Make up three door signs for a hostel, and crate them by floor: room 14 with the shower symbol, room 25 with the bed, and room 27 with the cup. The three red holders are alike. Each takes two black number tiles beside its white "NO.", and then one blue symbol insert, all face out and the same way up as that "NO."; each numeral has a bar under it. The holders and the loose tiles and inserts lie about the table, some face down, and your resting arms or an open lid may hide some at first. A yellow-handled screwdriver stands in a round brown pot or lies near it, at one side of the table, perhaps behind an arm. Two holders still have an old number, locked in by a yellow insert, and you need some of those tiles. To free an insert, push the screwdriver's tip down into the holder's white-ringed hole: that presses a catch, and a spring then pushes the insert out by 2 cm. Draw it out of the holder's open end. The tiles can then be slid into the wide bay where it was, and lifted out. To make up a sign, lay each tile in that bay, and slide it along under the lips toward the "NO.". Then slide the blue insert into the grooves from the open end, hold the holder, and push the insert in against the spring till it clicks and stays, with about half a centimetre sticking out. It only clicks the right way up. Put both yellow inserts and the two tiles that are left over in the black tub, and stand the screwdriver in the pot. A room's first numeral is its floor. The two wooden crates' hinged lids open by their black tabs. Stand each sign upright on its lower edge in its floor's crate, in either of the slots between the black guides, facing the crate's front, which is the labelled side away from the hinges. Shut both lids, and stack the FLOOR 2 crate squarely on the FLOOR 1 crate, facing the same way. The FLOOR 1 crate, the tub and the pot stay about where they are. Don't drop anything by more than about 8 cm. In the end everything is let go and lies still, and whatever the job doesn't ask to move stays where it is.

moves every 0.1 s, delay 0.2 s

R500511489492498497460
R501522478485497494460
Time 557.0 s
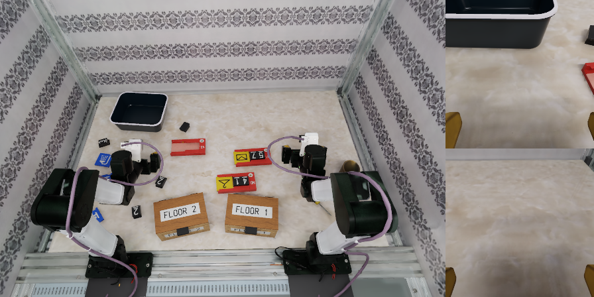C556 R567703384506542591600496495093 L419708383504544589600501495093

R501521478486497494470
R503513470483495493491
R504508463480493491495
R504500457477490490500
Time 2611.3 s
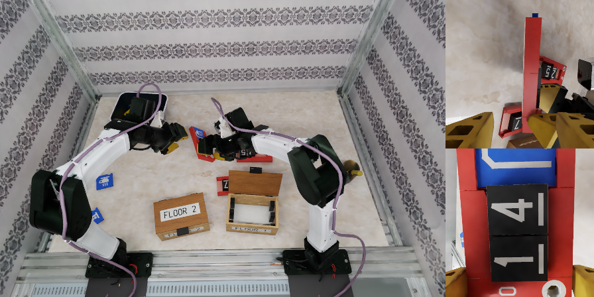C556 R479698373422562508562575521070 L461682377557573536570433524044

R494495498503498501490 L501498506502500502500
R493496498503498501490 L502500508
R493497498503498501490 L502501509
R494497499503498501490 L501501508
R495497500503499501490 L500501508
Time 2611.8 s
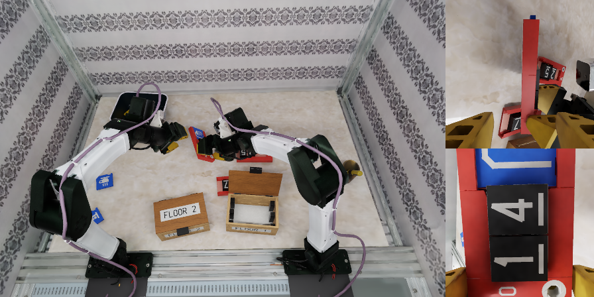C556 R479697372422562508562575522070 L462681377558573537570433524044

R495497500503499501490 L499502508
R495497500503499501490 L498502508
R496497500503499501490 L498502508
R496497501 L498502507
R498497502 L499501507
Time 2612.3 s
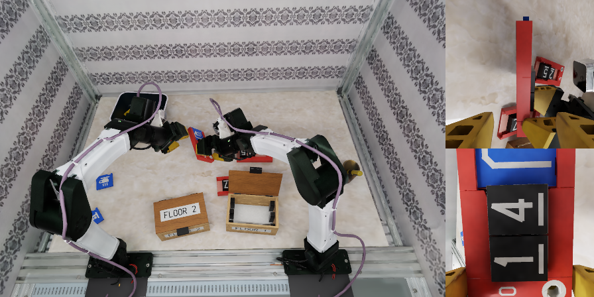C556 R478697371422562507562575522070 L462682377557573537570433523044

R499497503 L499499505
R499498502 L500498503
hold
hold
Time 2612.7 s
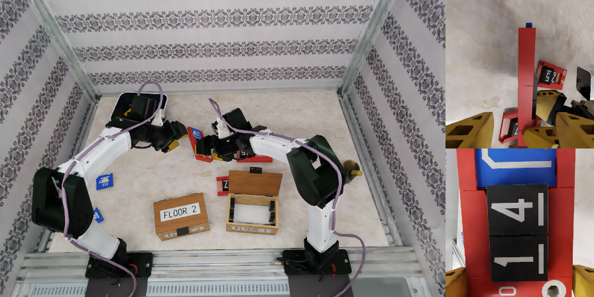C556 R477697372421561508561575524070 L462682379556574538571434524044

hold
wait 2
L507502505502501498500
L512504510505500496500
L515510510504501496500
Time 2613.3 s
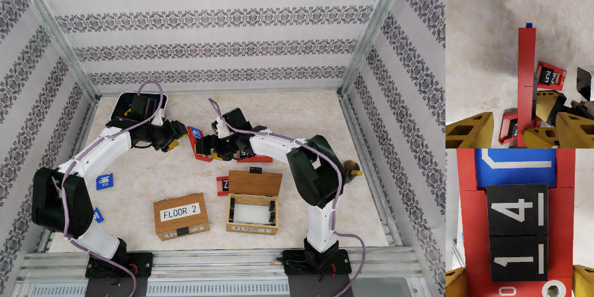C556 R477697372421561509561575524070 L462682379556574538571434524044

L514514507502500497500
L510520502
L507523498497499499500
L503520496497499499500
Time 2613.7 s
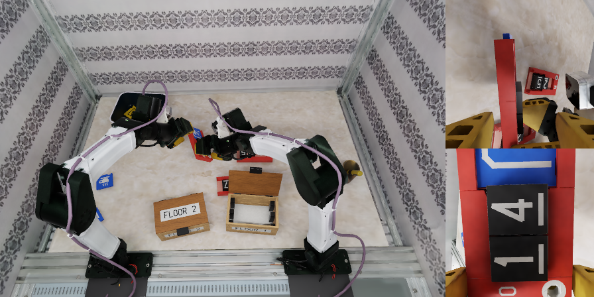C556 R477697372421561509561575524070 L467682383559569541570430518044

L501518496496499500500
L501518496496499500500
L502519495496499500500
L502520495495499501500
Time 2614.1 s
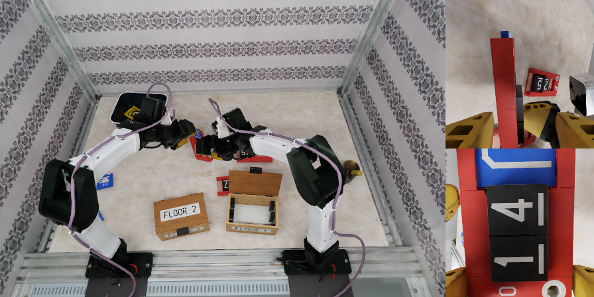C556 R477697372421561509561575524070 L469685384559569541569430518044

L501520494495499501500
L499518494495499501500
L498515495496499501500
L497512495497499501500
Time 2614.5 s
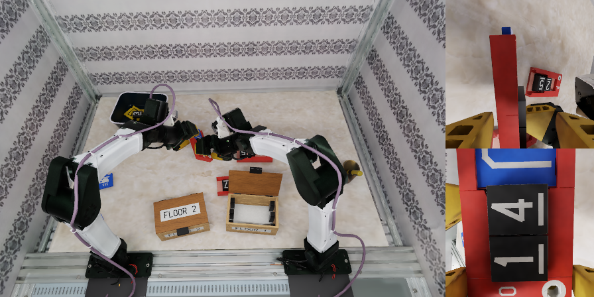C556 R477697372421561509561575524070 L470688384559570540570431519044

L497512495497499500500
L497511494497499500500
L497512494497499500500
L497511494497499501500
L498506496
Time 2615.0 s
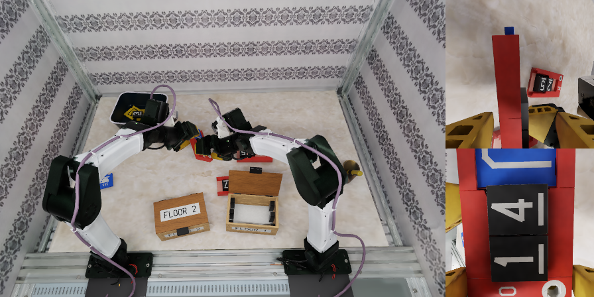C556 R477697372421561509561575524070 L470688384559570540570431519044

L499502499
hold
hold
hold
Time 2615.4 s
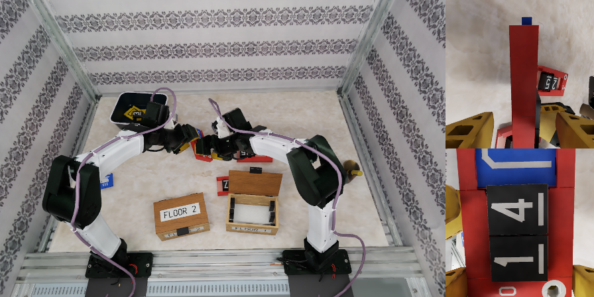C556 R477697372421561509561575524070 L469691382558572539570432521044

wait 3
L500499500500500500464
L500499499500500500464
L500499500500500500481
L500500500500500500493
L500499500500500500493
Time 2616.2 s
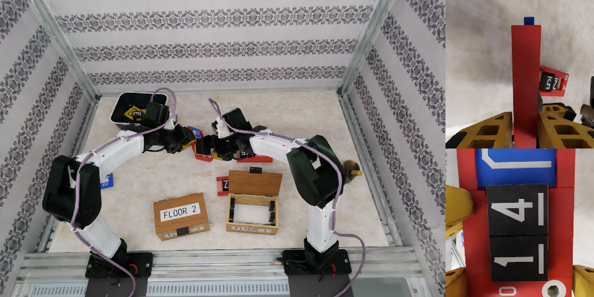C556 R477697372421561509561575524070 L469691382558571539570432521016

L500500499500500500493
hold
hold
R501500500500500500522
R501500500500500500522
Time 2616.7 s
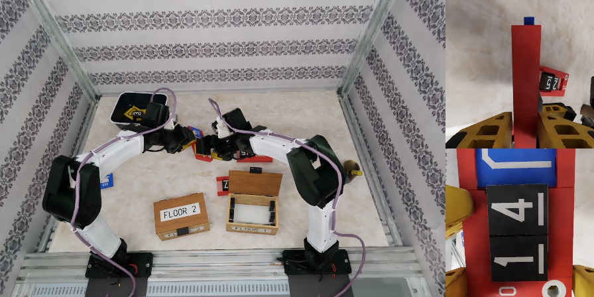C556 R477697372421561509561575524070 L469691382558571539570432521016

R501500500500500500515
L502495501
L502494501
L502494502
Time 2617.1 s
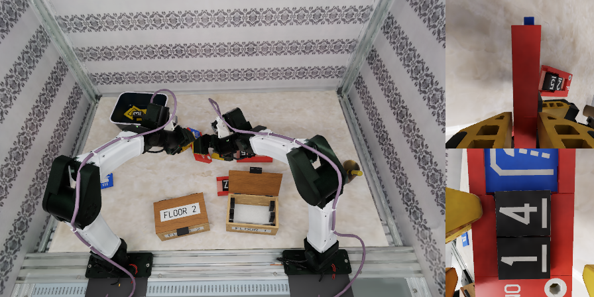C556 R477696372421561509561575525091 L469692382557573538571433522016

R510498496498499498500 L502494502
R519496493497499497500 L502495502
R528489492496499497500 L502495502
R533487492496500497500 L502495502
R533490492495501497500 L502495502
R526497490494500497500 L502495502
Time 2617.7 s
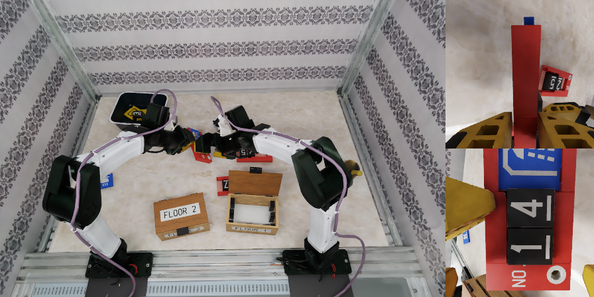C556 R482691373421561511561574528091 L469692382557573538571433522016

R521503488495501496500 L502495502
R518506488496502496500 L502495502
R516507489496503496500 L502496501
R511511493495502496500 L501498500
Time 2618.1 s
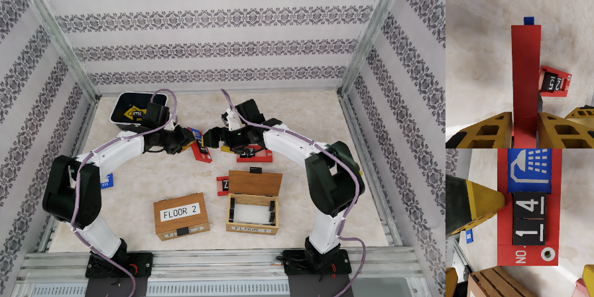C556 R487686372421560513561573529091 L469691382557572539570432522016

R506516496495502496500
R503521496494502496500
R501522496494502496500
R500524497494502496500
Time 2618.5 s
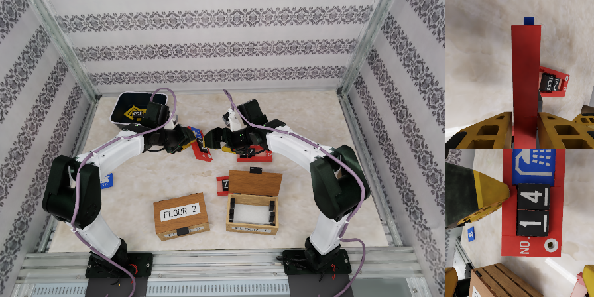C556 R487684371421560514561573530091 L469691382558572539570432521016

R499524497494502496500
R500523497494502496500
R501524498494502496500
R502524499494503496500
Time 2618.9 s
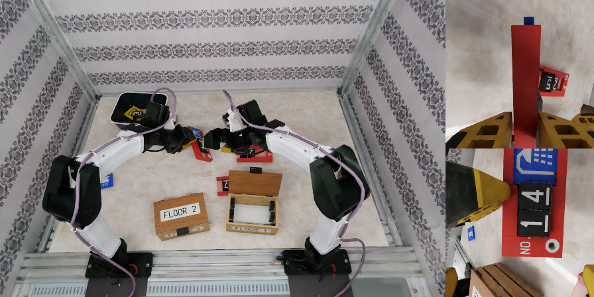C556 R487684370421560513561573531091 L469691382558572539570432521016

R502524499494503496500
R503524499494503496500
R502521500494502496500
R501516500495501497500
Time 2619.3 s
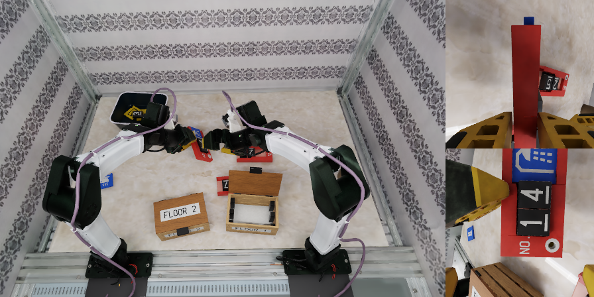C556 R487686370422561513562573529091 L469691382558572539570432521016

R501510500497501498500
R501503499
hold
hold
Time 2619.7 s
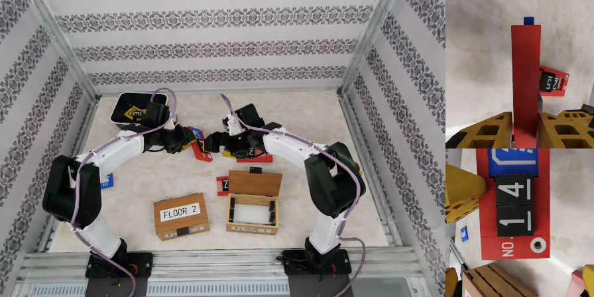C556 R487690370423563512564573525091 L469691382558572539570432521016

hold
R493501501499499502500
R486503504498499503500
R481507505498498504500
R479506507499498504500
R480500509501498505500
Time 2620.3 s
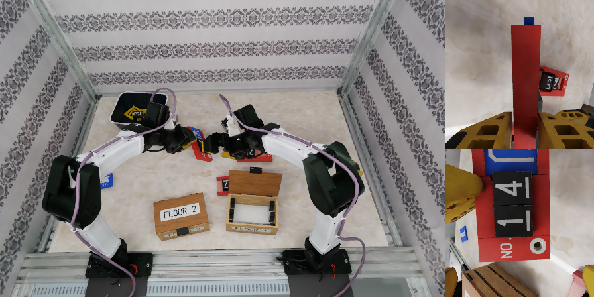C556 R486692370424564511564573523091 L469691382558572539570432521016

R482492510503498505500
R485487511504498506500
R485488510504498505500
R485492507503498504500
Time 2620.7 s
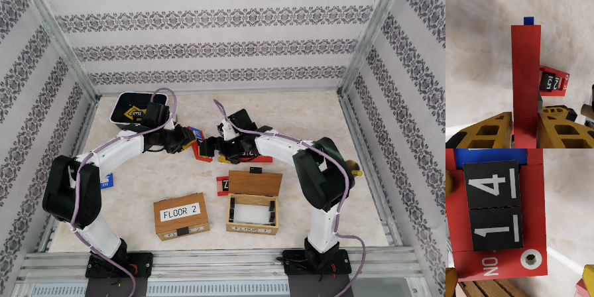C556 R482697370424564508564573522091 L469691382558572538570432521016

R485494506502498504500
R484496505502498504500
R487494507502499503500
R490491509503499504500
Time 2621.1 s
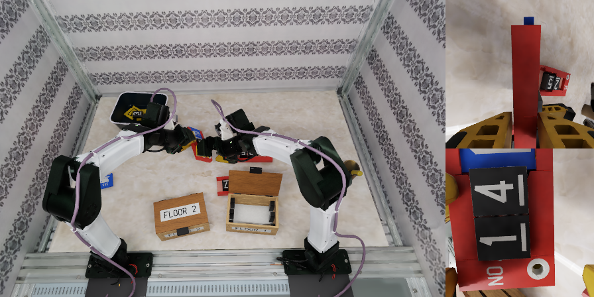C556 R480699370424564507564574522091 L469691382558572538570432521016

R492489509504499504500
R493488509504499504500
R493489509504499503500
R493489508503499503500
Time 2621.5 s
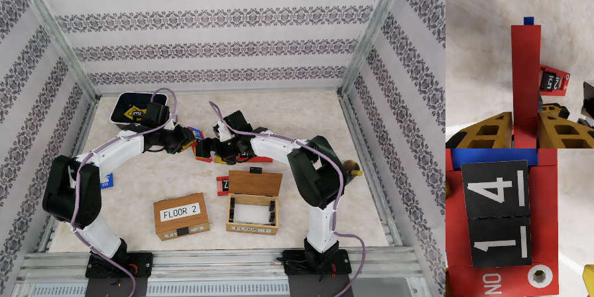C556 R479699370423564507564574522091 L469691382558572538570432522016

R494490507503499503500
R496494504
R498497501
hold
